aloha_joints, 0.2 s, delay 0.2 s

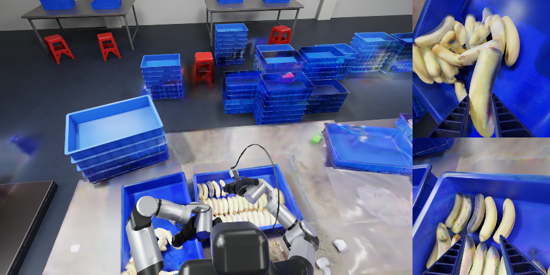R joints -51 -41 29 -92 -53 60 -64, 557 -81 141, 60 45 -66, 37 -89 -28, 49. L joints -105 48 -97 -122 95 98 -49, 258 216 139, 3 58 -81, 67 -61 -42, 32. Camera -111 71 1253, 70 -4 -71, -7 -100 -1
[-1.830, 0.833, -1.691, -2.125, 1.652, 1.716, -0.859, 0.31, -0.895, -0.710, 0.513, -1.614, -0.929, 1.052, -1.114, 0.48]

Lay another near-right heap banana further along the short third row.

[-1.951, 0.861, -1.754, -2.191, 1.365, 1.619, -0.324, 0.14, -0.941, -0.722, 0.473, -1.581, -1.220, 1.121, -1.504, 0.49]
